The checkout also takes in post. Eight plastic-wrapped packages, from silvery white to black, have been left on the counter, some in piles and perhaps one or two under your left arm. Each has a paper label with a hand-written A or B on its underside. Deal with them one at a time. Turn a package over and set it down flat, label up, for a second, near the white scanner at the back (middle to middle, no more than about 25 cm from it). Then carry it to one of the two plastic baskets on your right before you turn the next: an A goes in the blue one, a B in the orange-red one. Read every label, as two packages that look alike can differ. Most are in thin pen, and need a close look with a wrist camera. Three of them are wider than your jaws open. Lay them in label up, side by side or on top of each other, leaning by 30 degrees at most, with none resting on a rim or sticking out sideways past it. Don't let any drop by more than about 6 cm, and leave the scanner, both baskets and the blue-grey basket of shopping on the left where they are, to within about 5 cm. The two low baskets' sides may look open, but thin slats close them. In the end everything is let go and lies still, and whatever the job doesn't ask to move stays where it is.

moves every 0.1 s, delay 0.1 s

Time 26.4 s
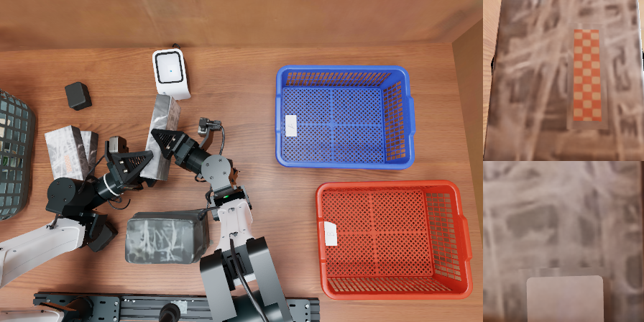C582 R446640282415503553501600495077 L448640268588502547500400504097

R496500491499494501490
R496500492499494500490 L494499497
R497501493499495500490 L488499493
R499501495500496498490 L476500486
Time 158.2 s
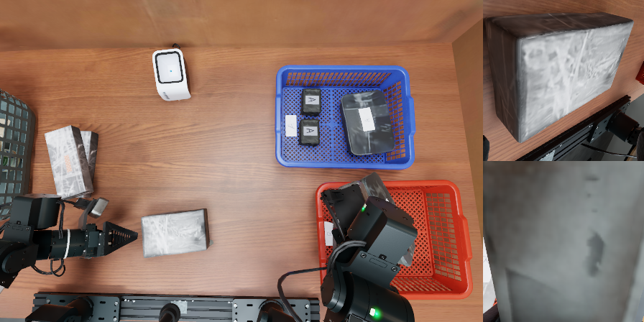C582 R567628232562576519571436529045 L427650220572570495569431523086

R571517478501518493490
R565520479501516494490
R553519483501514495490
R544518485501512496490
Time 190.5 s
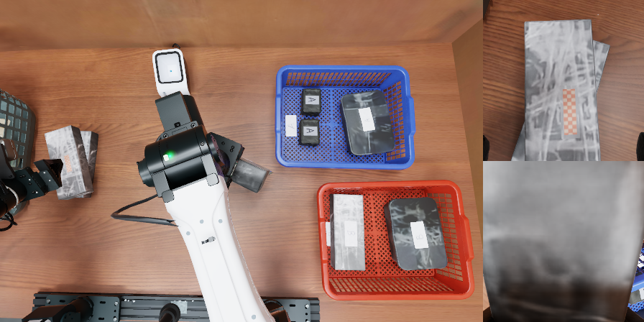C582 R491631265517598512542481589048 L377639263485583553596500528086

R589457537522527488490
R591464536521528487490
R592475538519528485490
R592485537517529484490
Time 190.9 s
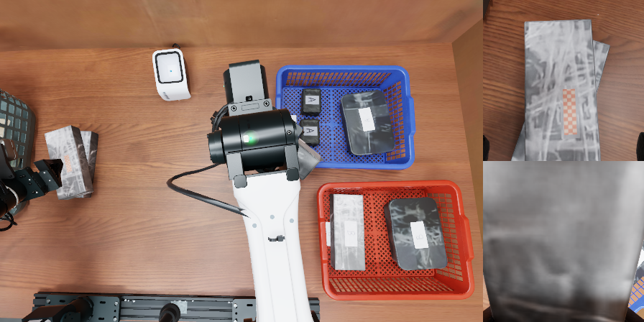C582 R518622276533592522561461569048 L377639263485583553596500528086

R591495536515529483490
R591498534515529483490
R588500531515529483490
R586501528514528483490
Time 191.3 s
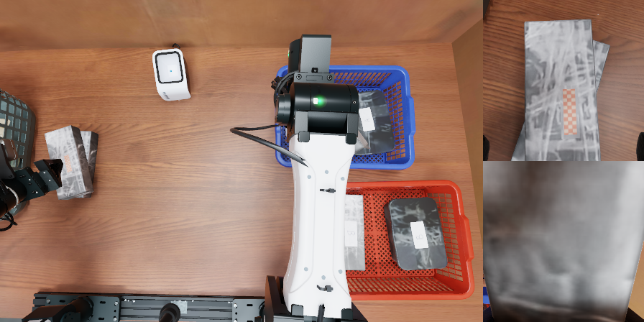C582 R545626288552583520571445544048 L377639263485583553596500528086

R575503523512525484490
R565504519512522485490
R551503513510518487490
R541501509510514489490
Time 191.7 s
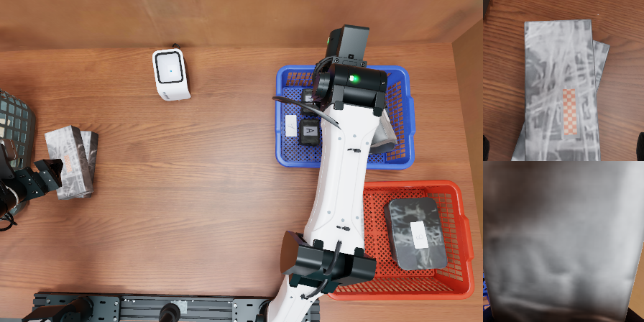C582 R566635295565575512572434524048 L377639263485583553596500528086

R531501505509511491490
R524504500507508492490
R518510494502506494490
R514508491501505495490
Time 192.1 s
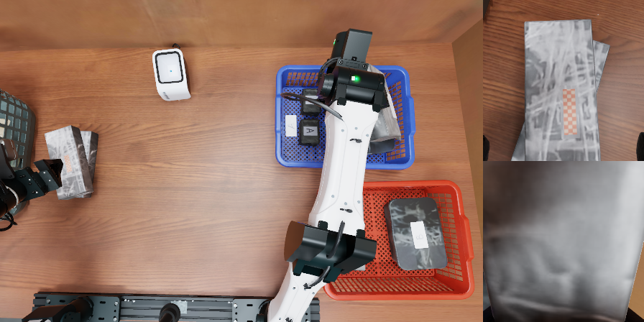C582 R572642299570571512569429515048 L377639263485583553596500528086

R515498492502505495490
R513500491501504498490
R514502492500503499540
R516505492500503500540
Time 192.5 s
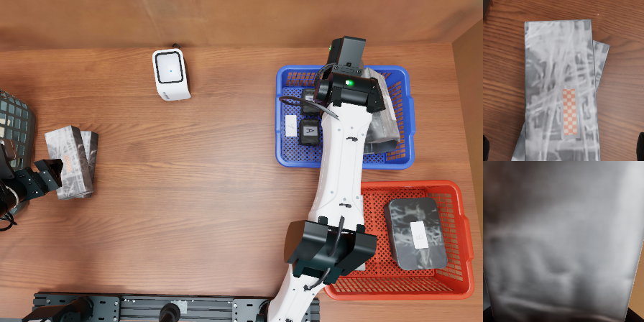C582 R574645299573568512567426513052 L377639263485583553596500528086

R518507492500503500540
R519505495501503499511
R517504495501502499506
R516504495
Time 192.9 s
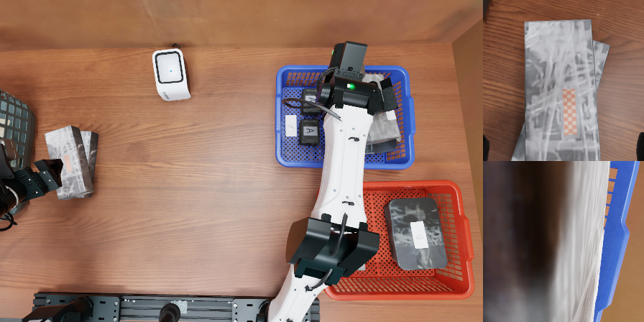C582 R576648299573568511567427511096 L377639263485583553596500528086

R509502493
R504497493
R497495492
R491491493
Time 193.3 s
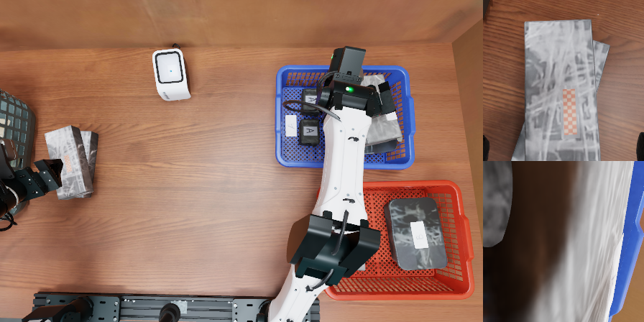C582 R576651298572568510567427513096 L377639263485583553596500528086

R488490492
R483490492
R484490494
R490483497504502500500
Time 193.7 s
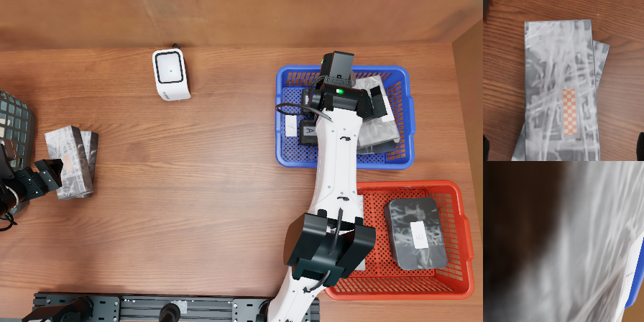C582 R572654296572568508567427515096 L377639263485583553596500528086

R497478498505502499500
R501477499506502499500
R502477500506502499500
R502477500506502499500
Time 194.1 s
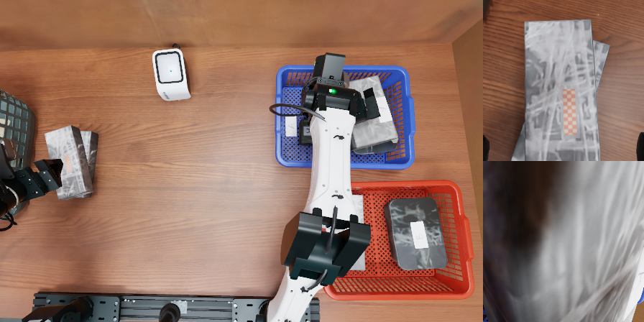C582 R570655296572569507568428515096 L377639263485583553596500528086

R502476500506501498500
R502476500505501498500
R502478500505501499500
R502483500504501499500
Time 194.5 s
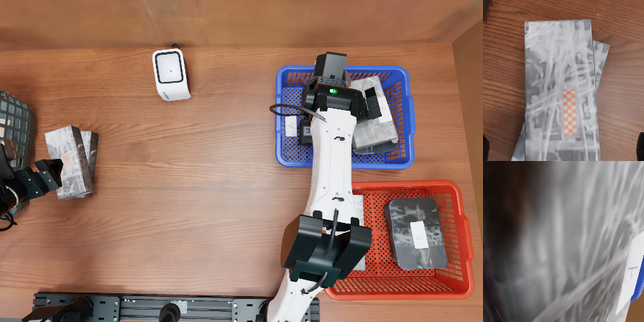C582 R570653296572569508568428513096 L377639263485583553596500528086

R502489500
R502494500
R502497500
R502498500
